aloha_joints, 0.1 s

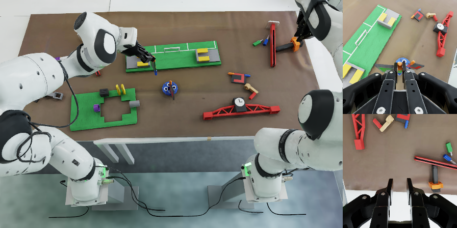R joints -17 -20 3 -119 1 100 -107, 443 -508 319, 0 0 -100, 100 7 0, 24. L joints -39 -24 6 -145 -44 143 59, 411 96 238, 16 -60 -78, -87 -46 18, 11. Camera -249 16 1089, 42 0 -91, -2 -100 -1
[-0.685, -0.420, 0.098, -2.534, -0.763, 2.492, 1.030, 0.13, -0.301, -0.351, 0.055, -2.080, 0.021, 1.747, -1.870, 0.28]

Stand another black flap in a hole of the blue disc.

[-0.815, -0.219, 0.153, -2.439, -0.931, 2.569, 1.459, 0.00, -0.301, -0.351, 0.055, -2.080, 0.021, 1.747, -1.870, 0.28]
